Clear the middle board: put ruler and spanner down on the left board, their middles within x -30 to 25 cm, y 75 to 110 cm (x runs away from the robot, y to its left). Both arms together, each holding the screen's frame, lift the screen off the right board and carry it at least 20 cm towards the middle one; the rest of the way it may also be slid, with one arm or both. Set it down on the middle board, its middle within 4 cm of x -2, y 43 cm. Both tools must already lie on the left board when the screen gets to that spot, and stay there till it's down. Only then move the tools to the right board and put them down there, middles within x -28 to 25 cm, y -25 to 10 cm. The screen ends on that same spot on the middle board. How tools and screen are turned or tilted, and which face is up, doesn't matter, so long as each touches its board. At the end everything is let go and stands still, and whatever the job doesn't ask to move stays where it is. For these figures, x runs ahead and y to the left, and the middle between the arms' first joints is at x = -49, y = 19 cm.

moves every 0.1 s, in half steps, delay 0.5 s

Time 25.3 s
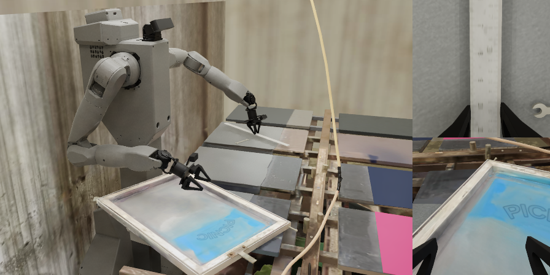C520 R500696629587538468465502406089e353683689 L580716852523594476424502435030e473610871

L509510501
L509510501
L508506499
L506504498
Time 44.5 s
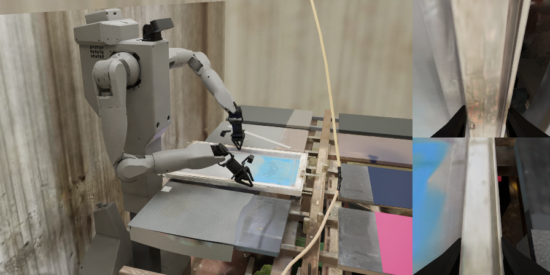C520 R556719677573565478471500404037e411691665 L548720795515599496529500596038e481608868

R500500500500500500534 L504498499500500500534
R500500500500500500534 L504498499500500500534
R501500502500500500531 L504498499500500500530
R498502501500500500510 L500498494497500499510
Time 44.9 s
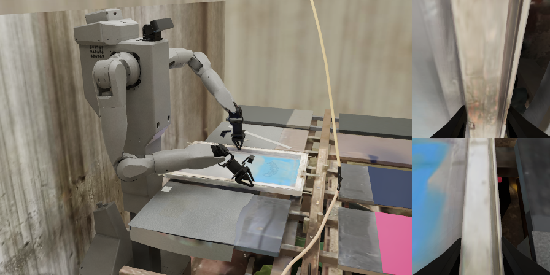C520 R556719677573565478471500404037e411691666 L548720795515599496529500596038e481609868

L498498494
L499498496
hold
hold
hold
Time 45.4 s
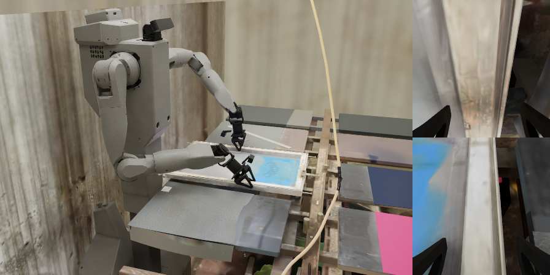C520 R556719677573565478471500404070e411691666 L549720796515599497528498596070e481609868

hold
hold
hold
R500486500 L500488500
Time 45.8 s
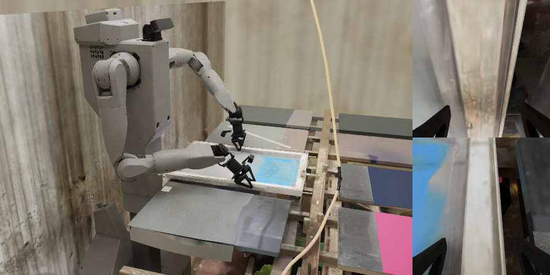C520 R556719677573565478471500404070e411691666 L549720795515599497528499596070e481608868

R502472499 L500474500
R500450500 L500454506501496502479
R499436498 L507438514501494502479
R499428498 L511452532502480506489
R499430498 L512474551503468509500
R494444477e500500506 L511490555502464512500
R487456458e492500494 L512494557502464512500
R484478455 L514496557501462510500
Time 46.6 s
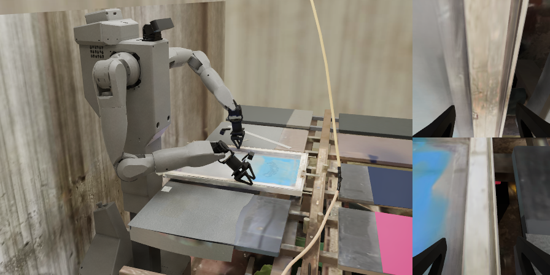C520 R556711676573565477471499404070e411691667 L548713795514599496526501596047e480606869

R481500464 L515496554500462511500
R485510476 L515496554500464511500
R488508485 L514496557500464511500
R495502493 L514496557497462510500
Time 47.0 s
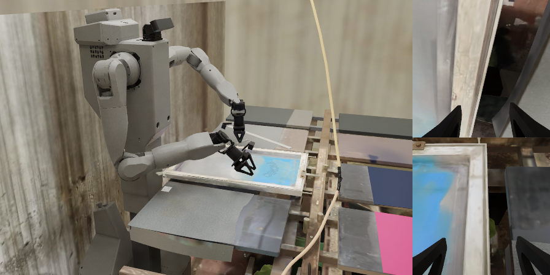C520 R556698672574564478471501404070e412691667 L548710804505600499503501600048e478603871

L514496557497462510500
L514498559497464510500
Re501498485 L513500555495464510500
Re500498483 L509500537498478505500
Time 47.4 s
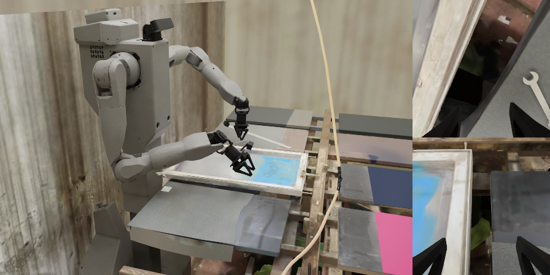C520 R553699666573564477470500404070e410691664 L550710813496600498477501597048e477601871

R500498494 L508502533499482504500
L504504528498480505500
R501498504 L506506534498478505500
R499500504 L503506527499486504500
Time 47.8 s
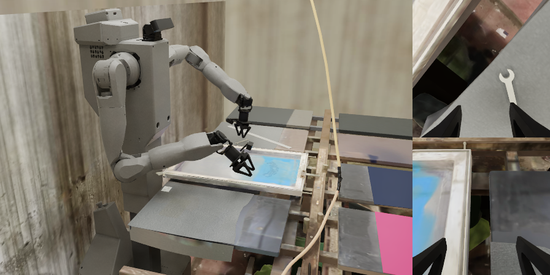C520 R553699666573565478471501404070e409691664 L552710822490599492453502588048e476600872

L500510517499490504500
L498514511499494503500
L498518511499494503500
L498518507
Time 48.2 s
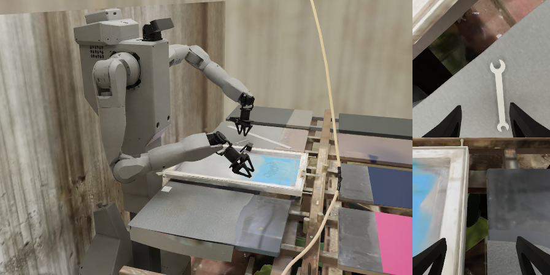C520 R553699665573565477470500404070e409691662 L554710827489599488441503581048e476600872

L499518503
Re502498489 L498516501
Re502498489 L498512501
L496508501
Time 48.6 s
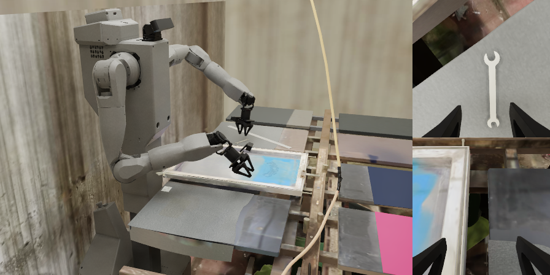C520 R553699665573565478471500404070e409691662 L554711831488598487437502577048e476600872

L498504501
L499504503
L499504503
L498504501
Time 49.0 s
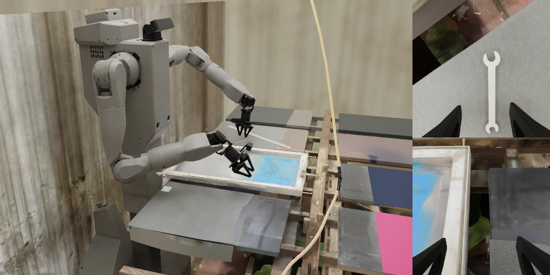C520 R553699666573565478471501404070e409691661 L554714831487598487436502577048e476601872

hold
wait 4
L495510504500498500485
L492522503500496500485
L491526503500498500492
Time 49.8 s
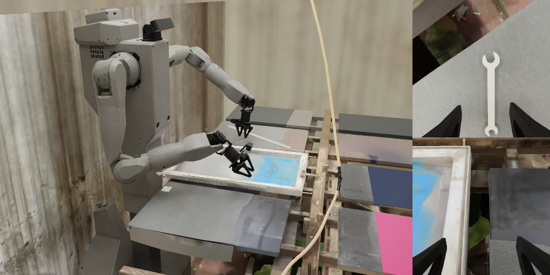C520 R552699666573565478471500404070e409691661 L554714831487598487436502577048e477601872

L494522502
L498516501
L500514500
L497516499
L497518499
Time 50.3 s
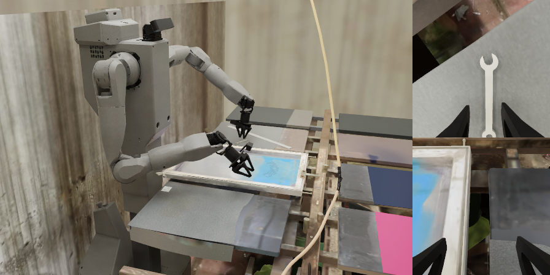C520 R553699666573565478471500404070e409691661 L553718831487598487435502576032e477602871

L499516498
L500514500
L502512499
L501512497
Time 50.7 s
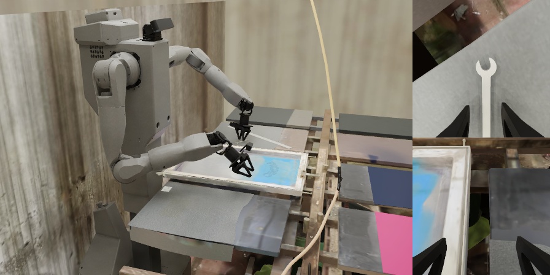C520 R553699666573565478471500404070e409691661 L552721831487598486435502576032e477603871

L502510499
L502508499
L502504499502498499468
L503502501502498499468
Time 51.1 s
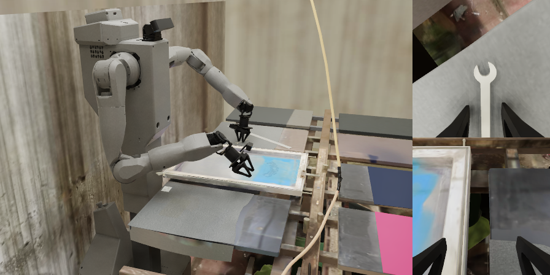C520 R553699666573565478471500404070e409691661 L552723831487598486436502576032e478604871

L501504497500498500482
L496504501501500502493
L496504501501500502493
L496502501501500502493
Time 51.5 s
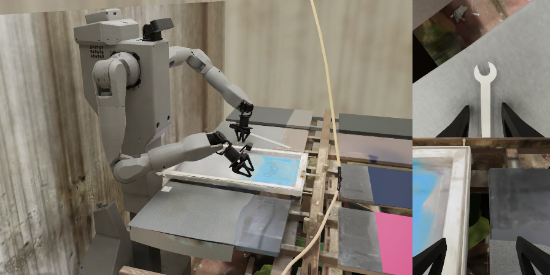C520 R553699666573565478471500404070e409691661 L552723832487598487435502576018e478604870

L496504501
L496504501
L496502501
L496502501
L500500500
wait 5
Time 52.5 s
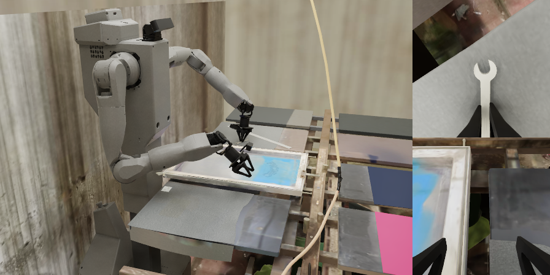C520 R553699666573565478471500404070e409691661 L553723831487598486435502576008e478605870

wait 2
R495498487 L500486500
R491498476 L500474500
R483500453 L499452490499502498493
R477502436 L499434479
R473504429 L502434463499506496493
R472506434 L501444449498508494493
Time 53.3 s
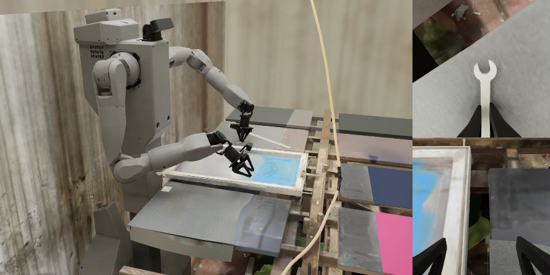C520 R552699666573565478471500404070e409691659 L553723831487598487435502576008e478604871

R472506438e471486436 L492464437497510497493
R473504435e471482430 L488474430497512497493
R474500427 L489484432499512498493
R474498427 L491486427499512496493
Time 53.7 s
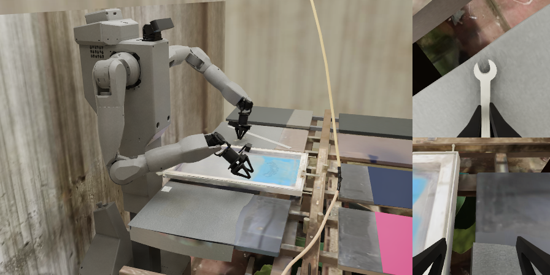C520 R550698654574564477470501405070e406690653 L550714828485598488437500577008e476601872

R472500434 L491488422497512497493
R472504438e468470427 L490490423497512497493
R473504435e469464420 L491490427497510497493
R473500425 L489490427497512499493
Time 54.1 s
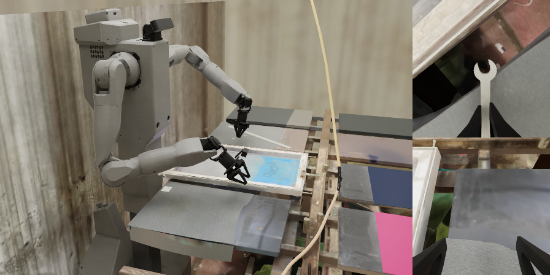C520 R545698642573564478471500404070e400687642 L546711816484598489443500582008e476601872

R474500427 L490490425499512498493
R476498432e471462436 L491490422499512496493
R472506438e467456431 L489490421497512497493
R471504430 L488490426497512497493
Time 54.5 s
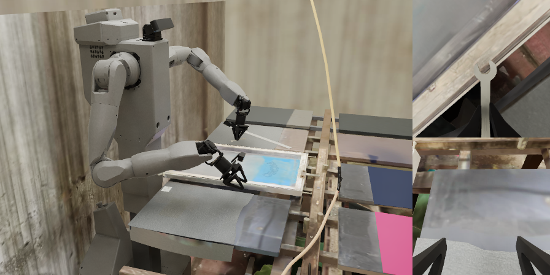C520 R540698630573565479471502404070e394683631 L543710803484598489449501586008e479604870

R473502429 L491490427497512497493e517536481
R473504429 L490490425497512497493e518538479
R472506434e470456447 L481498422497512499493
R471506432e470450445 L466508421499514503493
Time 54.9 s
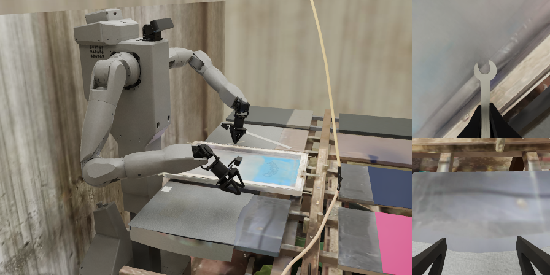C520 R536697617574564479471502404070e389676619 L539710789482598491457500590008e483608867

R471502425 L475500424498512501493
R472504427 L487492426497512499493
R471506432 L487492428497512499493
R472508434 L488490424497512497493
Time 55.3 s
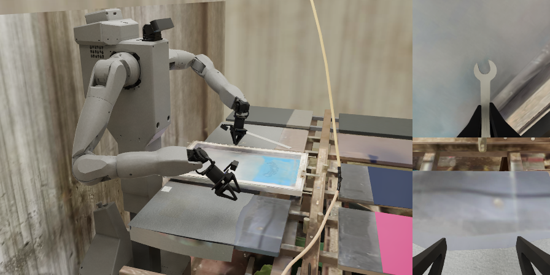C520 R531696604574564479471502404070e383669609 L538708776484598492464502593008e487614862

R471506430 L487490422497512497493
R473504431 L486492424497512499493
R475506443 L486492424497512499493e521544458
R481506458 L486492424497512499493e519544457
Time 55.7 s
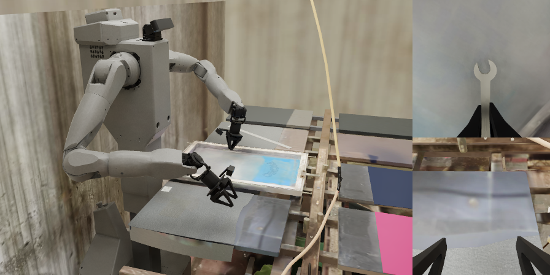C520 R526696591574564478471501404070e378661601 L532710763482598494472500596008e492622856

R487506475 L483494423496510499493
R490506482 L478498425496510501493
R494504489 L483494428497512499493
R498504494 L485492427497512499493
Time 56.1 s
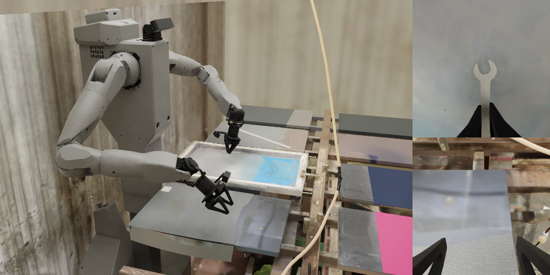C520 R522696578573564478471500404070e374655596 L529710750482598496481500598008e497628849

Re500492494 L490490425497510497493
Re499490492 L490492425497510497493
R497502497 L488492426497512499493
R499500496 L487492426497512499493
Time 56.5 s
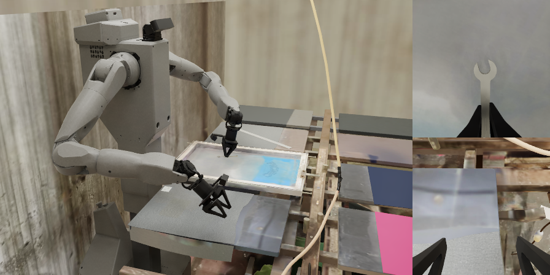C520 R520696574573564478471500404070e373653595 L524710736480598497489501599008e501636839

L488490426497512499493
L487490426497512499493
L488492424497510499493
L488492426497510497493e532500435
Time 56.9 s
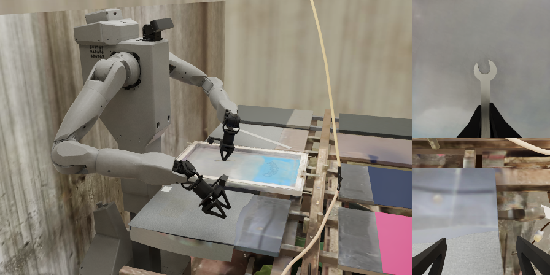C520 R520696574573565478471500404070e372652594 L520710723480598498496501600008e506642829

L487492426497512499493e534494435
L493486426497512497493
L495482421495510498493
L488488424497512499493
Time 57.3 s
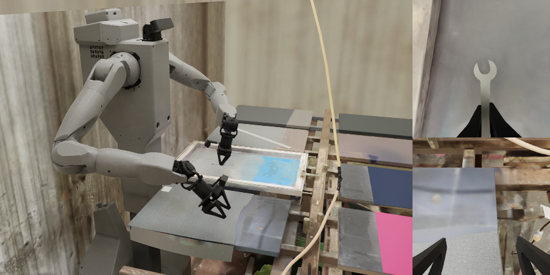C520 R520697574573565478471500404070e372652594 L516710710480598500504501600008e510646817

L485494427497512499493e528490429
L484492425497512499493e530482428
L492484424497512499493
L495482421495510498493
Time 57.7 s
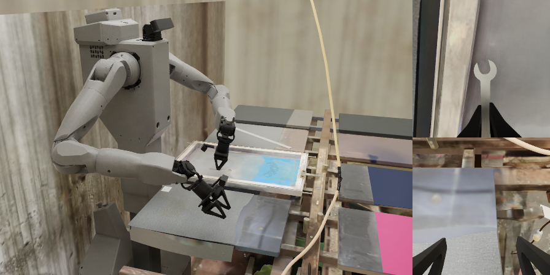C520 R520697574573565478471500404070e372652594 L513709697481598501512502599008e514647804

L486490424496512499493
L483494428498512501493e516482426
L483504429500512500493e516478424
L494500428497510497493
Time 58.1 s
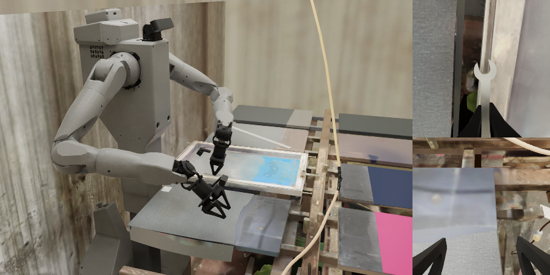C520 R520696574573565478471500404070e372652594 L509710684481598503521501598008e518647790

L500494447495506498493
L496508465496504499493
L498520475498504501493
L501524478e499498475
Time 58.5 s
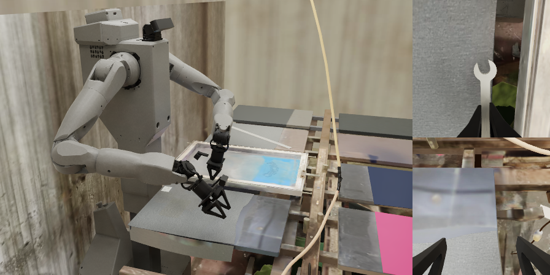C520 R520696574573565478471500404070e372652594 L504712672480598506529500596008e519647777

L496516478498502501493e498498477
L498510484
L504504486
L506508494
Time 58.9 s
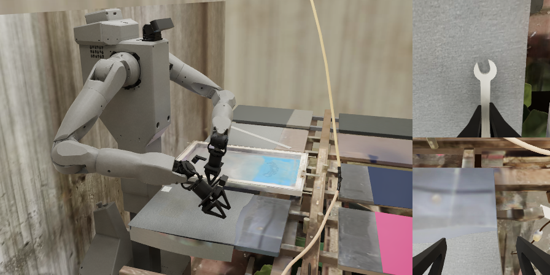C520 R520696574573565478471500404070e372652594 L504713663482598505532501595008e520646768

L505510496
L502506495
L502506495
L501508496
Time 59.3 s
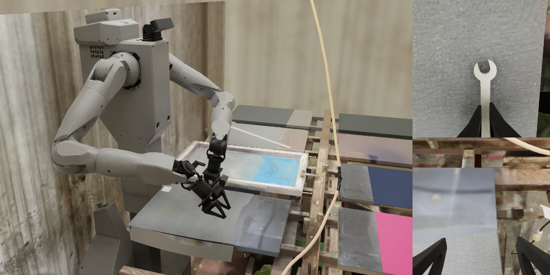C520 R520696574573565478471500404070e372652594 L503718661482598505534501594008e519647765

L501504497498502501528
L501500497498502501528
L503496497498500501522e494508502
L503496497e494506502
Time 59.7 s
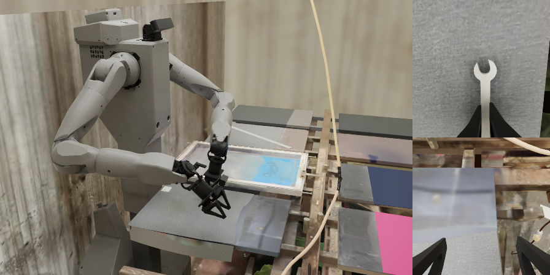C520 R520696574573565478471500404070e372652594 L503720660482598505533501594008e518647765

hold
L503496497
L504496499
L504498499
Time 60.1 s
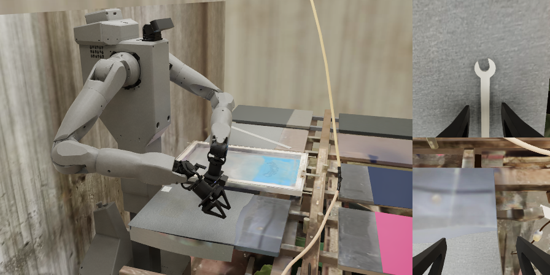C520 R520696574573565478471500404070e372652594 L503721660482598505534502594035e518648764

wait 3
L502486499
L500472500
L505456513500494500528
L514444527499490498528
L528454548501482497516
L532470561501478497500
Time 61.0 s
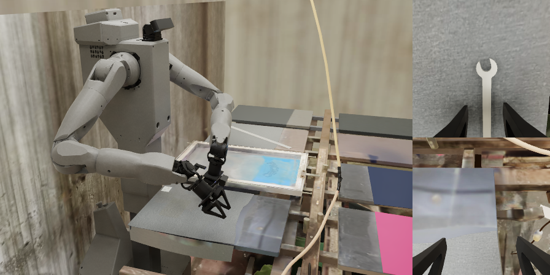C520 R520696574573565478471500404070e372652594 L503721660482598504534502594035e518648765

L531486570502476499500
L530494572503476501500e514476576
L527498571501474502500e510476577
L530500572502476499500
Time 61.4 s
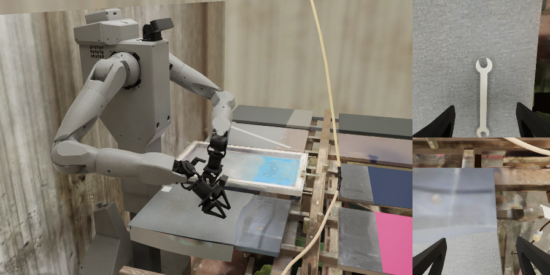C520 R520696574573565478471500404070e372652594 L504711663482598502529503596062e520646770

L534498571501476497500
L529500568500474500500
L527502569500474500500
L524506572503474501500
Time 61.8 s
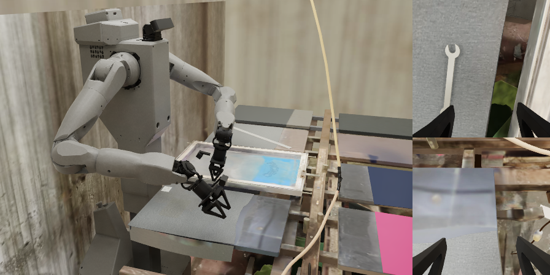C520 R520696574573565478471500404070e372652594 L509709676480598500512502599062e521643784

L524504572503476501500
L525502570500476500500
L525502570500474500500
L524504572503474501500
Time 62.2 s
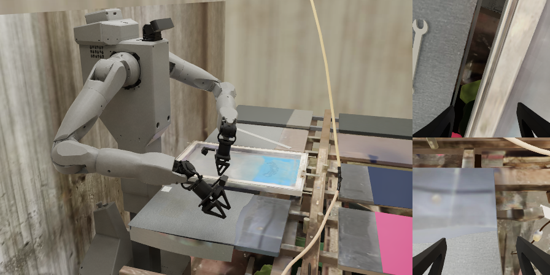C520 R520696574573565478471500404070e372652594 L516708688482598496495503600062e521640798

L524504572503474501500
L523502570500476500500
L524502572500476500500
L524502574503474501500
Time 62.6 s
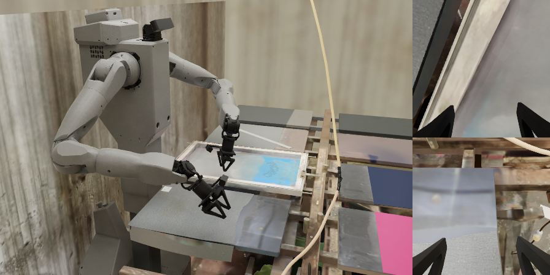C520 R520696574573565478471500404070e372652594 L521708701483598494478503598062e518638811

L524502572503474501500
L525502570500474500500
L523502570500476500500
L524504572503476501500e464490555
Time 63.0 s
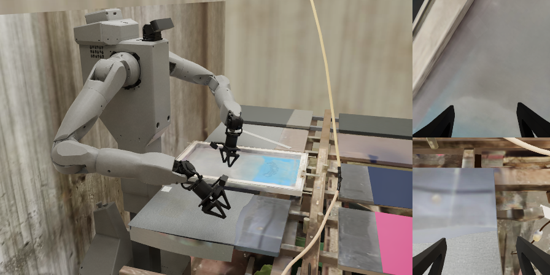C520 R520696574573565478471500404070e372652594 L526708714484598491462503593062e514635823

L524504572503474501500e463490551
L519506572503474501500
L516508575503476501500
L519504572503476501500
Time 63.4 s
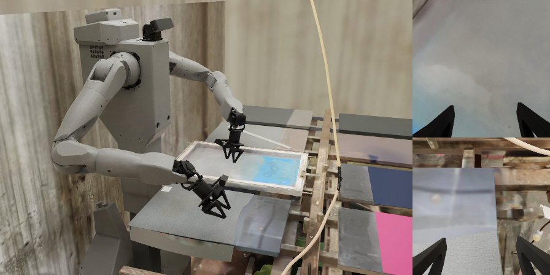C520 R520696574573565478471500404070e372652594 L532708727486598488447503585062e508632834

L525500570500474500500
L525502570500474500500
L522504575503474501500
L522504575503474501500
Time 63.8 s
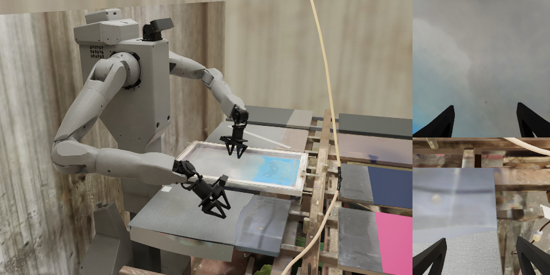C520 R520696574573565478471500404070e372652594 L536709740488598486433502575062e502628844

L526502573503474501500
L526502573503474501500
L526504573502474499500
L524504572502476499500
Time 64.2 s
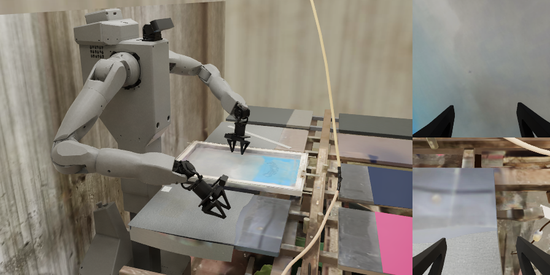C520 R520696574573565478471500404070e372652594 L541708752490598484422503562062e497623852

L524504572503476501500
L524502572503474501500
L525500572503474501500
L524502574503474501500e474486522
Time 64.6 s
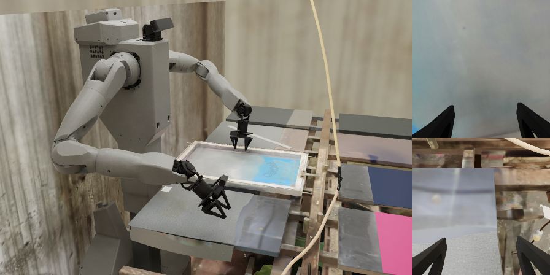C520 R520696574573565478471500404070e372652594 L547708764493598482412503548062e492619858

L526502573502474499500e473486520
L520508576503474501500
L512514581503474503500
L519508576503474501500
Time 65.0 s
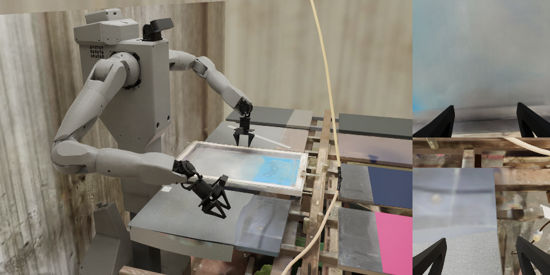C520 R520696574573565478471500404070e372652594 L552708777496598481405502532062e487614862

L521502571503474501500
L525500572503474501500
L527500571501476502500
L525502572503476501500
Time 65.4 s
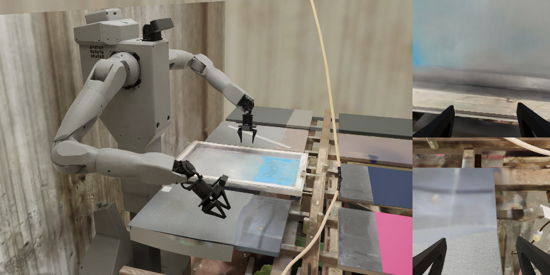C520 R520696574573565478471500404070e372652594 L558708790499598481401502516062e484611866

L525502572502474499500
L522500569502474499500
L524500572503476501500
L524500572503476501500
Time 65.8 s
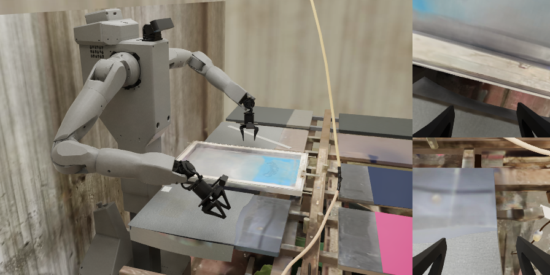C520 R520696574573565478471500404070e372652594 L563709803502598481400501498062e481608868

L525500570500474500500
L522500569500474500500
L524502572503476501500
L523500570503476501500
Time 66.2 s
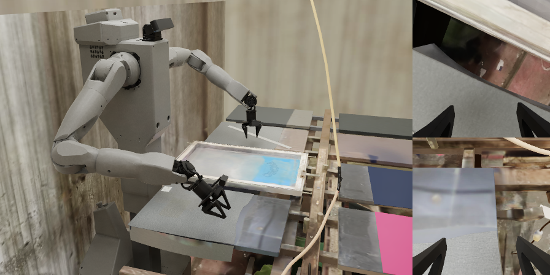C520 R520696574573565478471500404070e372652594 L568709816505598482402502482062e479605870

L524500568501474502500
L523502566501474502500
L525504570503476501500
L524504562502478499500
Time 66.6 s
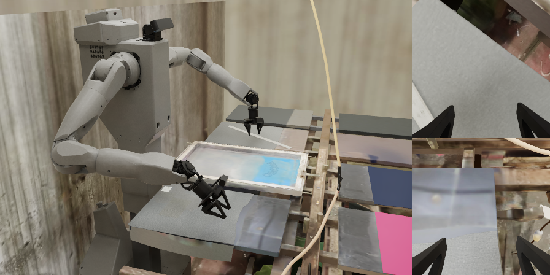C520 R520696574573565478471500404070e372652594 L573709829508598483406502465062e479604870

L512506534500486500500
L509508526498488501500
L509510526499488503500
L511510530501488502500
